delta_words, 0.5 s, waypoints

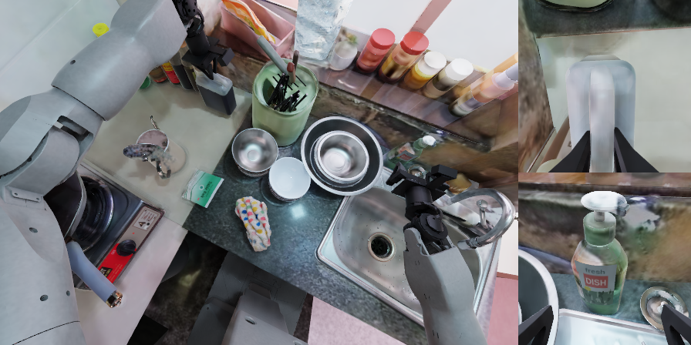R 464 597 184, 34 40 85, 93 0 -37, 86. L -156 542 495, 14 99 -8, -49 0 -87, 18. Camera 741, -1 96 29, 100 1 0

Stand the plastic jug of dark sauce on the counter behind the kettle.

R right 0 tipaway 0 open 2 L left 75 down 7 near 82 tipnear 1 close 18
